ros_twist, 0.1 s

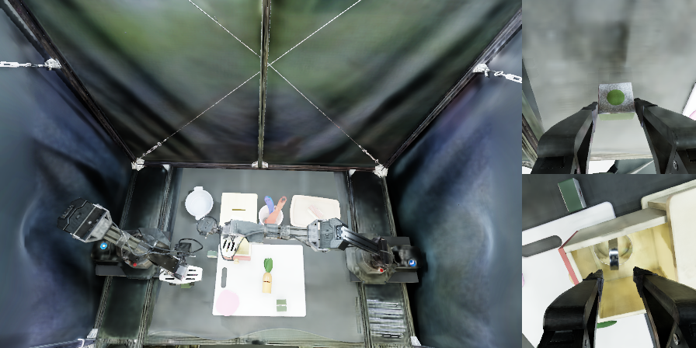R 35 106 125, 3 13 -99, 96 -26 0, 26. L -114 279 53, -10 0 -99, 1 -100 0, 37. Camera -212 11 1236, 44 -1 -90, 2 -100 2

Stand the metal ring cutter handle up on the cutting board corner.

right_twist: {linear: {x: 0.001, y: 0.019, z: -0.022}, angular: {x: 0.06, y: -0.03, z: 0.06}}
right_gripper: {position: 0.026}
left_twist: {linear: {x: 0.000, y: 0.000, z: 0.000}, angular: {x: 0.00, y: 0.00, z: 0.00}}
left_gripper: {position: 0.024}
